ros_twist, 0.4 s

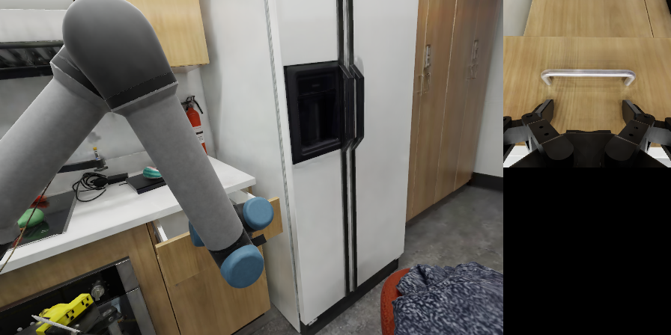R 589 159 -75, 19 79 -58, -97 23 0, 81. Camera 190 -455 378, 63 71 -32, 71 -69 -13

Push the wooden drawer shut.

twist: {linear: {x: 0.041, y: 0.179, z: -0.002}, angular: {x: 0.00, y: 0.00, z: 0.00}}
gripper: {position: 0.081}
